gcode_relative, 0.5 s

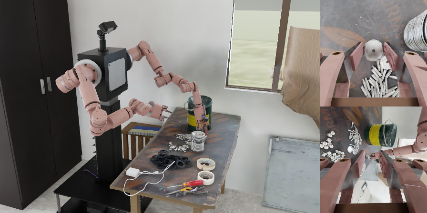R 393 -37 246, 30 84 -46, 15 43 89, 27. L 578 160 59, 27 -13 -95, -42 -91 0, 40. Camera 939 -1676 929, -32 88 -34, 94 34 0

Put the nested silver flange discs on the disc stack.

T1 G91 G1 X0.0 Y0.0 Z0.0 A0.0 B0.0 C0.0 S27.9
T2 G91 G1 X-1.2 Y-2.7 Z-5.4 A0.0 B0.0 C0.0 S34.0
